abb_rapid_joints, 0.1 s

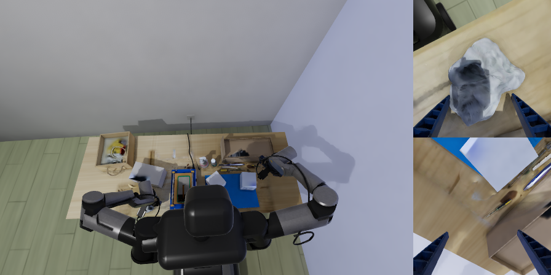R joints -76 -104 86 -109 86 -62 -14, 325 -427 181, 7 -5 -100, 77 64 3, 101. L joints -56 82 -95 -128 -128 -61 44, 199 334 25, -4 16 -99, 46 88 13, 84. Camera 21 -26 1299, 44 -2 -90, -7 -100 -1
T_ROB_R: MoveAbsJ [-75.6,-103.5,85.9,-108.9,85.6,-61.9,-14.4], vmax, fine, tool0;
T_ROB_R: g_MoveTo 100.6;
T_ROB_L: MoveAbsJ [-56.2,81.8,-94.7,-127.8,-128.5,-60.8,43.6], vmax, fine, tool0;
T_ROB_L: g_MoveTo 84.4;

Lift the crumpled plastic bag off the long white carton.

T_ROB_R: g_MoveTo 100.9;
T_ROB_L: MoveAbsJ [-55.6,81.7,-94.9,-128.0,-128.8,-59.7,43.4], vmax, fine, tool0;
T_ROB_L: g_MoveTo 87.6;
